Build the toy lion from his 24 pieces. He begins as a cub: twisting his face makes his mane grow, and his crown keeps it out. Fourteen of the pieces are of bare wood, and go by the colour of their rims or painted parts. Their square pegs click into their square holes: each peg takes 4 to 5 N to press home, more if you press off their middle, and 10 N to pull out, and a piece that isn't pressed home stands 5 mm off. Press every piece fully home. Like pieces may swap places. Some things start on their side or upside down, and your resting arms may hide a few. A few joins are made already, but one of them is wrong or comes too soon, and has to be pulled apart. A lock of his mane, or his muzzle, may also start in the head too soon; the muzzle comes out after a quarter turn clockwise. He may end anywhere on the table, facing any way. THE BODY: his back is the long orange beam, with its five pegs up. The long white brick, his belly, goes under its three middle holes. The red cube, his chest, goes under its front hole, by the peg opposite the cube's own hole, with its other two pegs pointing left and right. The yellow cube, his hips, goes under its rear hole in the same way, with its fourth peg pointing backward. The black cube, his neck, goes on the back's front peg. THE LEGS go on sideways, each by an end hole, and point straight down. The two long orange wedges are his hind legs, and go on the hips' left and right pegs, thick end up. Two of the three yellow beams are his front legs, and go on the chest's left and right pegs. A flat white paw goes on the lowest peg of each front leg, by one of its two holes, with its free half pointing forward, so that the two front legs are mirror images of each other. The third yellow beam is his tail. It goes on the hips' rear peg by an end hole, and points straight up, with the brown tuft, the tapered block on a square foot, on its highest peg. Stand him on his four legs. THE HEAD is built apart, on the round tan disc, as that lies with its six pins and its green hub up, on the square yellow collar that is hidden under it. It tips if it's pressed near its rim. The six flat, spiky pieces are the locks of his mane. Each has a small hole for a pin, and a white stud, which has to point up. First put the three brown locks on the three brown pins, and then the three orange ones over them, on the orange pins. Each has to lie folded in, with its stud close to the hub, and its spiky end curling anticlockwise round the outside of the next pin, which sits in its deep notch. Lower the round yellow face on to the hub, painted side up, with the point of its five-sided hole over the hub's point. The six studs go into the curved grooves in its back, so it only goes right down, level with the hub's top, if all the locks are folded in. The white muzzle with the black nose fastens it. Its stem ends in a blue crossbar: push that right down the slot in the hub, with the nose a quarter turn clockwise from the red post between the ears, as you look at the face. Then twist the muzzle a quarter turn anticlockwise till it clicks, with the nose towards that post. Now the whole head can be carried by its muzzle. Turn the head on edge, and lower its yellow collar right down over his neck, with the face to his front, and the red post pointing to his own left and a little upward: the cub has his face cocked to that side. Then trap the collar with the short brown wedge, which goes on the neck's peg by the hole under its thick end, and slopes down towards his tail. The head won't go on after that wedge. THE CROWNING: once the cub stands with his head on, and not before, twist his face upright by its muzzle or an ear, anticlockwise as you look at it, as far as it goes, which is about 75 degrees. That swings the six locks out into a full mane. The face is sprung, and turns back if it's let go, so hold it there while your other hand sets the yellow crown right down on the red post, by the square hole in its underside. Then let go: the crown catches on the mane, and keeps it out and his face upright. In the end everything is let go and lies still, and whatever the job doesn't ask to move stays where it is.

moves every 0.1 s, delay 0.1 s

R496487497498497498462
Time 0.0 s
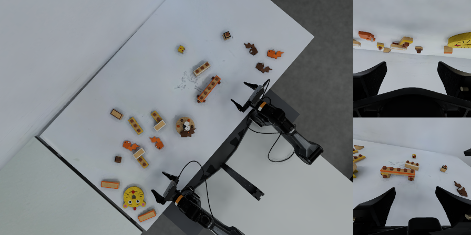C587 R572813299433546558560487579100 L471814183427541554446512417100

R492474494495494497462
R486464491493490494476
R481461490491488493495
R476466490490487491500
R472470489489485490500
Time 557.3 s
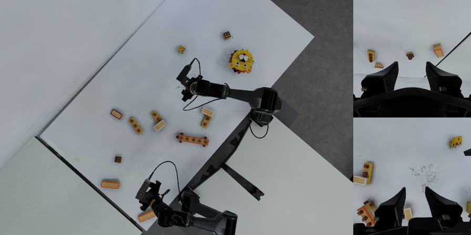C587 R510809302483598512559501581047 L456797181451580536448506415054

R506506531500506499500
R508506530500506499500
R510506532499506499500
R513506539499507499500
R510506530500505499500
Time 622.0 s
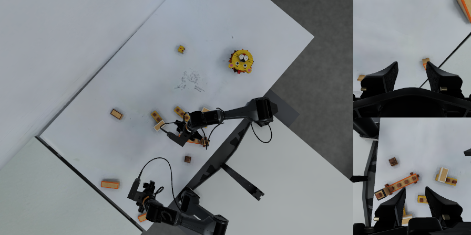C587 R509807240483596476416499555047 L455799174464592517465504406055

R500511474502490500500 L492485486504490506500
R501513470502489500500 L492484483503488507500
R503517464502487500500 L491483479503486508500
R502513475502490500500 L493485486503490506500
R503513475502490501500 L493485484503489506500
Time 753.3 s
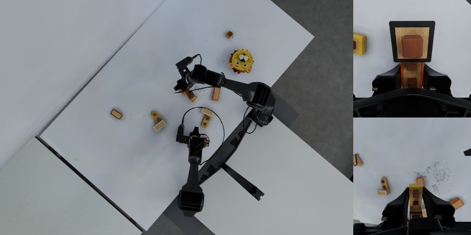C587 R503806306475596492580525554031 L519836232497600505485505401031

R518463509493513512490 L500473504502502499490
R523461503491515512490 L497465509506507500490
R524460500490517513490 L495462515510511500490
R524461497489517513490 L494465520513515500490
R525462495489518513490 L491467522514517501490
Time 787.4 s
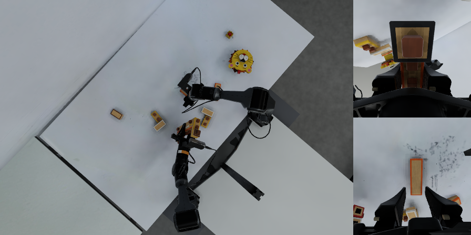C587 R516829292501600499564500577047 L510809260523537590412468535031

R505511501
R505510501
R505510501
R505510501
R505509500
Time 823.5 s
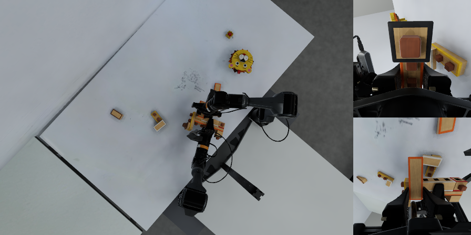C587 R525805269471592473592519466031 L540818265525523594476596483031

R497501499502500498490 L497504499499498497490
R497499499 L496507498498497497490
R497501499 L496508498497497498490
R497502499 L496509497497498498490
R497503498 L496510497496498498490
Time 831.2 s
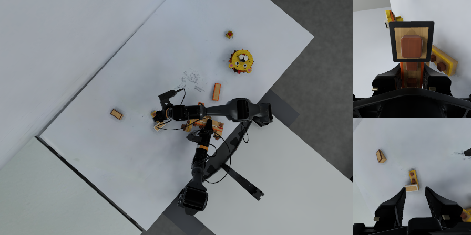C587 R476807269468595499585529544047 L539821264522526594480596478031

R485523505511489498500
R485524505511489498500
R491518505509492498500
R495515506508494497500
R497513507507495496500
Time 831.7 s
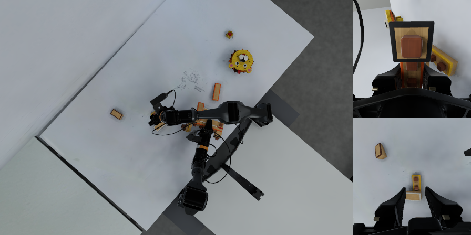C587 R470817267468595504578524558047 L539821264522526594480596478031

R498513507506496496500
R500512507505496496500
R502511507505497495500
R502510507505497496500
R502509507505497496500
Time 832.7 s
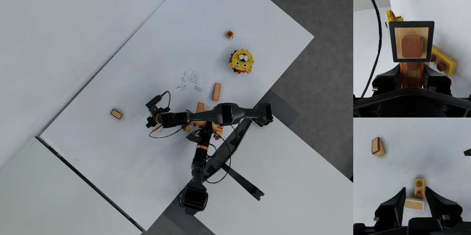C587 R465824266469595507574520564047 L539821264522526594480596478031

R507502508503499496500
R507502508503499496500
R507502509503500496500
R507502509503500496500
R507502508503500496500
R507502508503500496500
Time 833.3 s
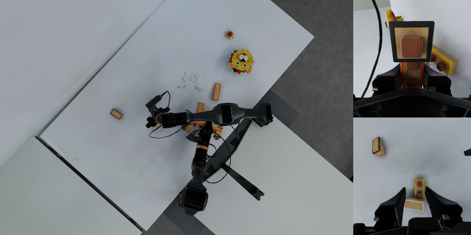C587 R465824266469595507574520564047 L539821264522526594480596478031

R507502508503500496500
R508502509503500496500
R508502509503500496500
R508503508503500496500
R508502508503500496500
R508502509503500496500
R508502509503500496500
R508503508503500496500
R508503508503500496500
R508503509503500496500
R508502509503500496500
R508502508503500496500
R508502508503500496500
R508503508503500496500
R508503509503500496500
R508502508503500496500
R508503508503500496500
R509503508503500496500
R510503508503500496500
R509503508503500496500
R508501508503500496500
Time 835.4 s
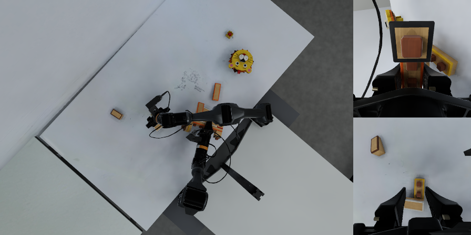C587 R466825266470595507574519564047 L539821264522526594480596478031

R507498508503500497500
R507498508503500497500
R507499508503501497500
R507499508503500497500
R507498508503500497500
R507498509503500497500
R507499509503501497500
R507499509503500497500
R507499508503500497500
R507499508503500497500
R507499508503500497500
R507499508503500497500
R507499509503500497500
R507499508502501497500
R505499506
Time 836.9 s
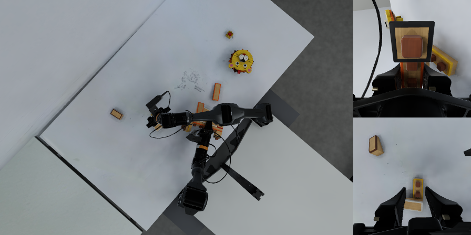C587 R466825267470595509574517565047 L539821264522526594480596478031

R505499505
R504499505
R503499505
R503499505
R503499505
R503499505
R503499505
R503498505
R502498505
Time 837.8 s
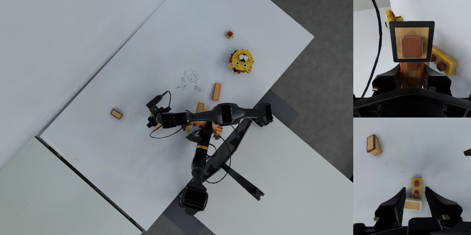C587 R467825267472596509575516565047 L539821264522526594480596478031

R502499505
R500507505501500498500
R498514506501501497500
R497518507501501496500
R499519506501501495500
R500517506501500496500
R500514505
R500510505
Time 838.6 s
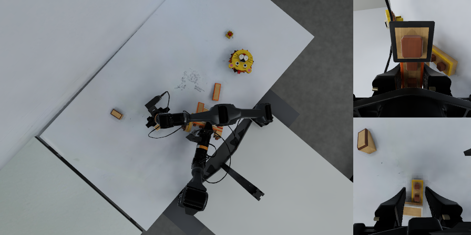C587 R466830268475596510575513564047 L539821264522526594480596478031

R499510505
R498510505
R498510505
R499511504
R499511504
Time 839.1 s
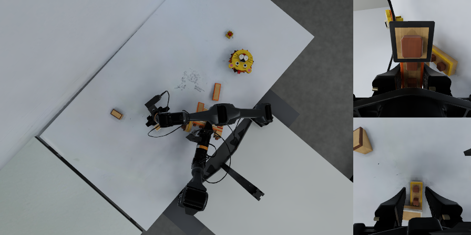C587 R466833269476597510576513564047 L539821264522526594480596478031

R499510504
R500509504
R501508504
R501507504
R501506504
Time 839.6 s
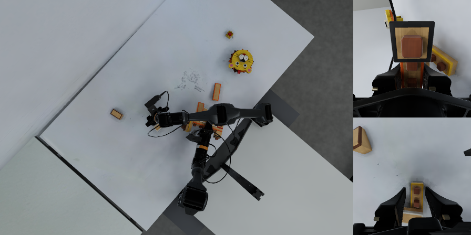C587 R465834269475596510576513564047 L539821264522526594480596478031

R501506504
R501506503
R501504502
R501503501
R501502501
R500502501
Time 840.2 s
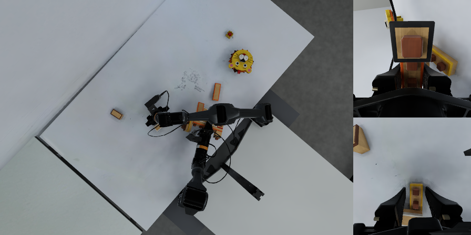C587 R465835269476597510576512564047 L539821264522526594480596478031

R500502501
R500502501
hold
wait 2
R500500501500501500460
R500500501500501500460
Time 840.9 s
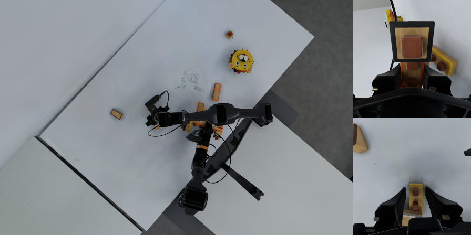C587 R465835269476597510576512564040 L539821264522526594480596478031

R500500501500500500467
R500500501500500500469
R500500501500500500469
R500500501500500500469
R501484501500498502490
R502470501500496504490
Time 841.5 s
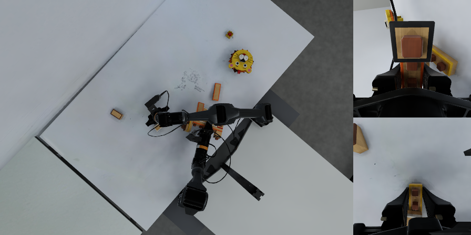C587 R466835269476597510576512564032 L539821264522526594480596478031

R502469501500497504490
R505462502500493505490
R509459503500489505490
R510463502500489504490
R512461503500487505490
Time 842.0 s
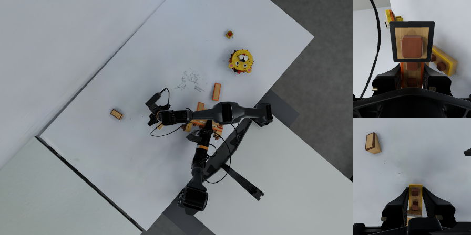C587 R468824270472595509568514572032 L539821264522526594480596478031

R515460503500485504490
R515464502500486504490
R517463502501485504490
R520461503502484505490
R518466502502485504490
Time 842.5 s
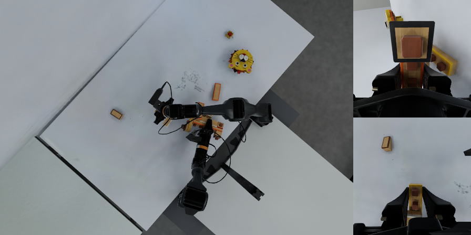C587 R474810272467594504552515584032 L539821264522526594480596478031

R519465501502485505490
R522464501502484506490
R520469500502486505490
R522468500502485506490
R526467500503484507490
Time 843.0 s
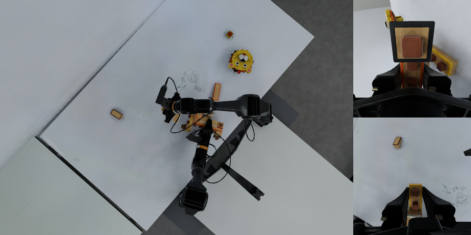C587 R483797274461592501532513594032 L539821264522526594480596478031

R523472499503486506490
R524471498503486507490
R527471498504484507490
R523476498503487506490
R525475497504486507490 L490494497501500501490
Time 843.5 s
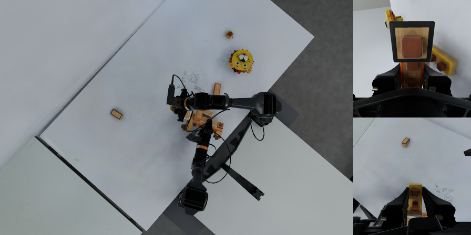C587 R494786275456590498511508599032 L539821264522526594480596478031

R529475497505485508490 L480489494503501501490
R524480497504487507490 L482489494503501500490
R525482496504486507490 L479487489504502500490
R529485495505485506490 L476485484505502501490
R523488495504488505490 L480486486505502501490
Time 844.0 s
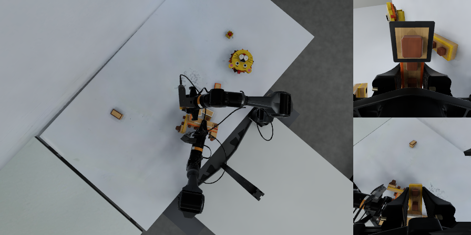C587 R505779274450586495491501600032 L530818262521524595480596481031

R526493494505486503490 L480487482504502501490
R531499493505483501490 L479487478504502501490
R537505491506480500490 L479488475504503501490
R539507489506478499490 L483489475504503500490
R540508488506478499490 L493493483503503500490
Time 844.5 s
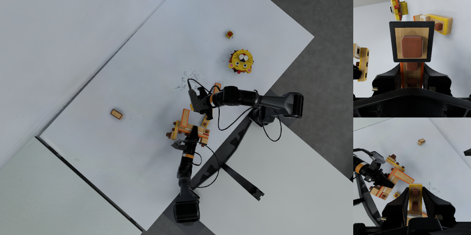C587 R518779273450586491468491594032 L519814254520519596479597486031

R540509487506477500490 L500495490
R539509485505477501490 L503497495
R538510484505477501490 L502497497
R537510483504477502490 L502498498
R537511482504477502490 L502498498
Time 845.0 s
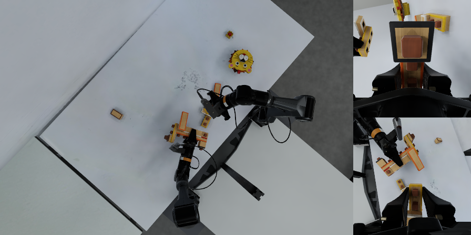C587 R535784270454587484440482578032 L518812252522517596479597488031

R536511481503476503490 L502498498
R535511480503476503490 L502498498
R534511479502477504490 L502499498
R533511478502477505490 L502498498
R530510479501479505490 L502498498
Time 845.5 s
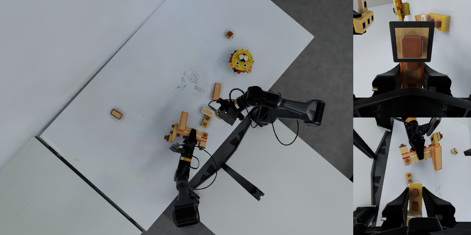C587 R550789264457587476419475553032 L518812252522517596479597488031

R528510480501480505490 L502499498
R504506479498487502490 L502499498
R482503478496492498490 L502499498
R477500482496497497490 L502499498
R471501481496500497490 L502499498
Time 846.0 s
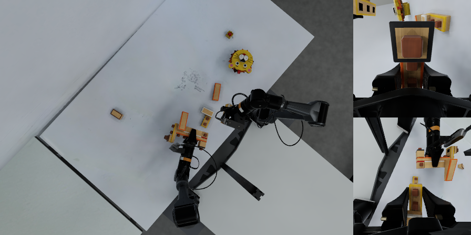C587 R555792258460586468410471534032 L518812252522517596479597488031

R469503477496500496490 L502499498
R468502476496499496490 L502499498
R472504476497500497490 L502499498
R477505478498500498490 L502499498
R481505480498500498490 L502499498
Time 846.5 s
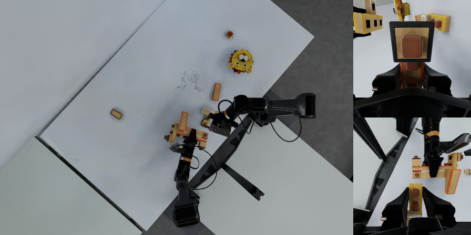C587 R544795250467587465408478532032 L518812252522517596479597488031

R484504483 L501499498
R488501487
R491502489498501499490
R493503491
R494504492
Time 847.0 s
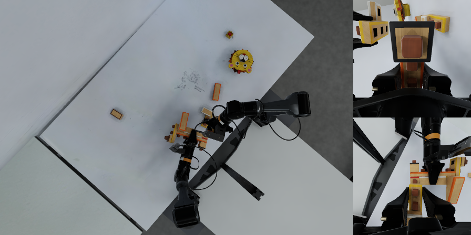C587 R539798245469588464407480531032 L518812251523517596478597488031

R495504492498500500490
R496506492
R496507491
R498506491
R499504493
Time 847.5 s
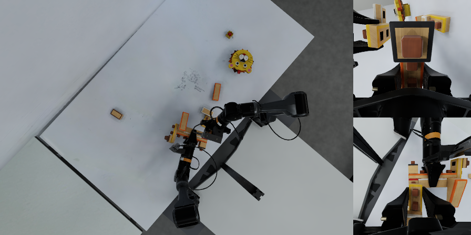C587 R537800243469588464407479531032 L518812251523517596479597488031

R500502494497500498490
R501501495497500498490
R501501495
R501500495
R502500495
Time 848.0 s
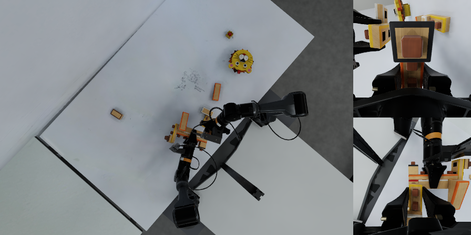C587 R537801243469588464407480531032 L518812251523517596479597488031

R502500495
R501500495
R501500495
R502500495
R502500495
R501500495
R501500495
R502500495
R502500495
R501500495
R501500495
R502500495
R502500495
R501500495
R501500495
R502500495
R502500495
R501500495
R501500495
R501501496498499499490
R500503496499499500490
R500504495
R500505494498499499490
R499506493497499499490
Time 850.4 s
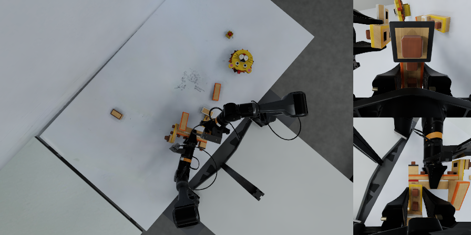C587 R537801243469588464407479529031 L518812251523517596479597488031

R500506493497499499490
R500505493497500498490
R500504494497500498490
R500503495497501498490
R500503495498501498490
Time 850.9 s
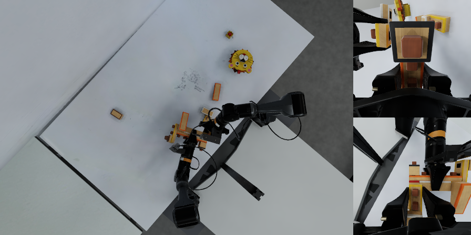C587 R537803242470588463406480528031 L518812251523517596479597488031

R501502495
R501502496
R501501496
R501501496
R501501496
R501501496
R501501496
R501501496
R500501497
R500501498
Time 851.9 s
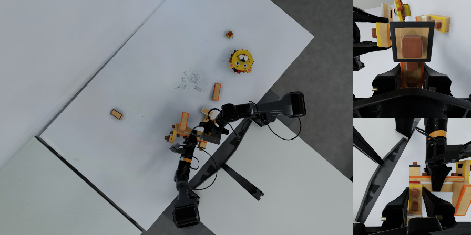C587 R537804241471588462406481528031 L518812251523517596479597488031

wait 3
R501500497
R501500497499499500490
R501500497
R501499497
R501501497
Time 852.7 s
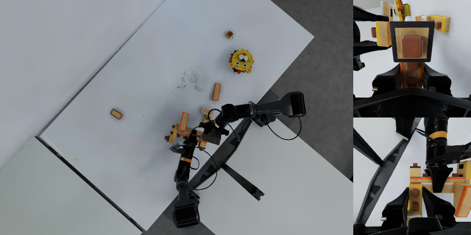C587 R537804240471588461406482529031 L518812251523517596479597488031

R501503498500499499490
R500504499
R500504499500499498490
R500504499
R500504500
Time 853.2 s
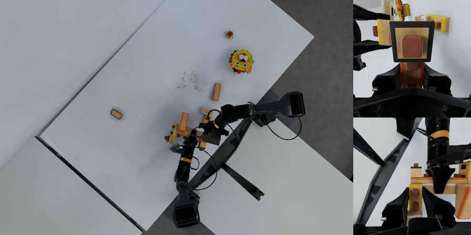C587 R537805240472588461406483529031 L518812251523517596479597488031

R500504500500499498490
R500505500 L501498501
R500505500 L501498502
R500503500 L501497502
R500502500 L501496502
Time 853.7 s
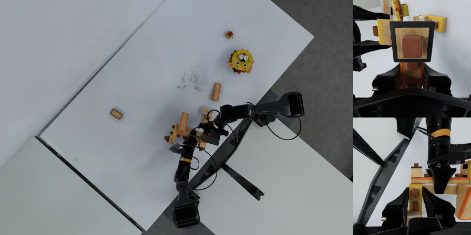C587 R537806239474588461405484529031 L518813251523518596478597487031

R500502500 L501496502
R500502500 L501496502
R500502501 L501496502
R500502501 L501496502
L501496502
L501496502
L501496502
R501499500 L501496502
R501496500500500501490 L501496502
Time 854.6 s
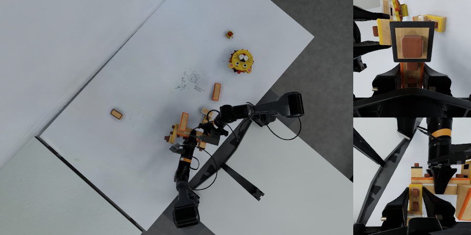C587 R537806239474588461405485528031 L518813251523518596477596487031

R501493500500500502490 L501496502
R501492501500500503490 L501496502
R501491501500500503490 L501496501
R501491501500500503490 L501497501
R501493501
R501494501
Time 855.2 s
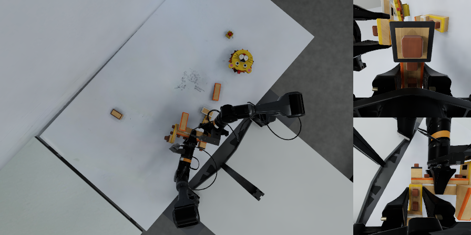C587 R537805239473588461405483528031 L518812251523517596478597488031

R501494501
R501494501
R501495501
R500495501
R500495501
R500495501
R500495501
R500495500
R500495500
R500496500 L499502500
R500497501 L499502500
R500497501 L499502500
R500497501 L499502500
R500497501 L499502499
R500497501 L499502499
R500498500 L499502499
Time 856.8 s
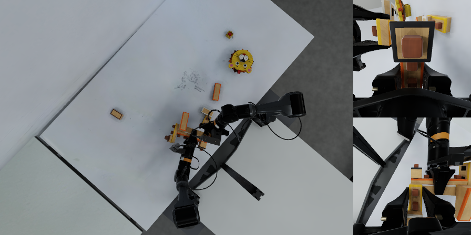C587 R537804239472587460406482528031 L518812251523516596479597489031

L499503499
L499503499
L499503499
L499503499
L499503499
L499503499
L499503499
R500498501 L499503499
R500497502 L499503499
R499498502 L499503499
R499499502500501499490 L499503499
R499499502 L499503499
R500499502 L499503499
